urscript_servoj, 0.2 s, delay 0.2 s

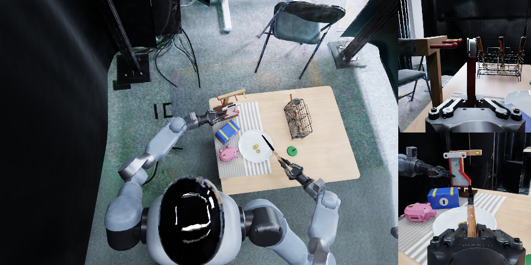R joints -98 51 57 71 38 21 -65, 289 -467 112, 76 55 -35, 57 -82 -6, 17. L joints 25 -82 25 -47 -27 -14 37, 560 -193 115, 30 -93 -20, -95 -31 -1, 14. Camera 33 -9 1393, 31 -2 -95, -2 -100 1
servoj([-1.7096, 0.8827, 0.9879, 1.2390, 0.6676, 0.3665, -1.1322]) # right
rq_move(212) # right
servoj([0.4299, -1.4230, 0.4337, -0.8215, -0.4717, -0.2469, 0.6421]) # left
rq_move(220) # left

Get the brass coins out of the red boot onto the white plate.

rq_move(255) # right
servoj([0.4178, -1.4293, 0.4300, -0.8016, -0.4779, -0.2503, 0.6558]) # left
rq_move(255) # left
